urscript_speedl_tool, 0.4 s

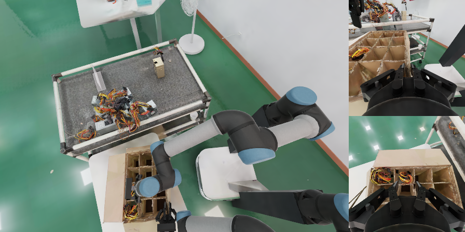R -214 1006 17, -40 92 -1, -3 0 100, 51. L -41 1094 -72, -3 54 84, 100 0 3, 17. Camera 1159, 0 91 42, 100 0 0

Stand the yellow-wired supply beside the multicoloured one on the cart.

speedl(in_tool([-0.011, 0.001, 0.024, 0.00, 0.00, 0.00]), a=5) # right
rq_move(103) # right
speedl(in_tool([0.000, 0.000, 0.000, 0.00, 0.00, 0.00]), a=5) # left
rq_move(254) # left
